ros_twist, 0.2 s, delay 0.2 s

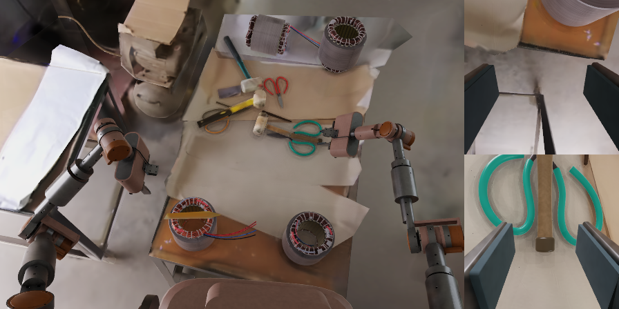R 714 -248 73, 33 45 -83, 94 -14 30, 41. L 443 308 210, -4 -19 -98, -100 0 5, 56. Camera -12 50 1329, 45 1 -89, 7 -100 2

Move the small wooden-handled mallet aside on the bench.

right_twist: {linear: {x: 0.011, y: -0.018, z: -0.018}, angular: {x: 0.00, y: 0.00, z: 0.00}}
right_gripper: {position: 0.040}
left_twist: {linear: {x: 0.000, y: 0.000, z: 0.000}, angular: {x: 0.00, y: 0.00, z: 0.00}}
left_gripper: {position: 0.056}
